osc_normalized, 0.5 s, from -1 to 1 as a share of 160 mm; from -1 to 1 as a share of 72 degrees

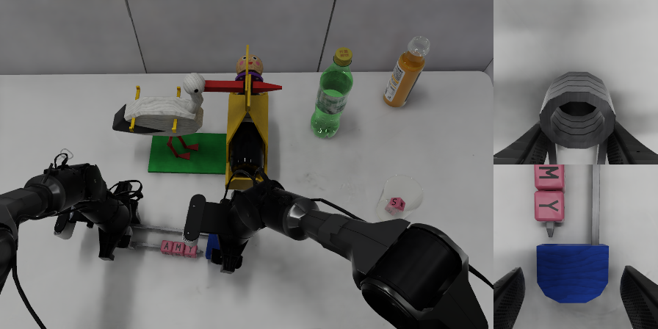R 275 36 40, 4 32 -95, 99 -13 0, 69. L 296 211 17, -2 -18 -98, 99 -12 0, 42. Camera -1 -13 879, 46 0 -89, 0 -100 0

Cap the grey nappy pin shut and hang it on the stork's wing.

[0.000, 0.031, -0.109, 0.000, 0.000, 0.000, -0.41, 0.000, 0.000, 0.000, 0.000, 0.000, 0.000, 0.40]
